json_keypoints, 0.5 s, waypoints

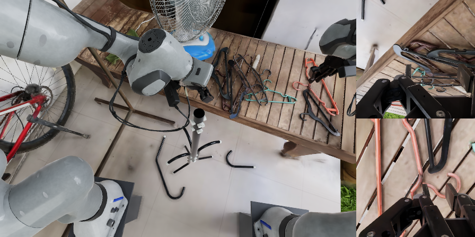R 621 -504 405, 0 1 -100, -26 97 1, 28. L 446 -26 500, 21 -45 -87, 90 43 0, 65. Camera 69 1 1067, 40 12 -91, 15 -99 -6
{"right": {"points": [620.7, -505.4, 525.4, 626.9, -527.3, 405.2, 614.6, -481.0, 405.7]}, "left": {"points": [420.1, 27.1, 604.4, 484.1, -8.4, 500.2, 407.3, -44.6, 500.0]}}

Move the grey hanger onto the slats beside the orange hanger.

{"right": {"points": [671.4, -319.4, 540.8, 683.9, -339.2, 419.7, 659.2, -287.6, 422.2]}, "left": {"points": [420.2, 27.0, 604.2, 484.4, -8.5, 500.1, 407.2, -44.8, 499.9]}}
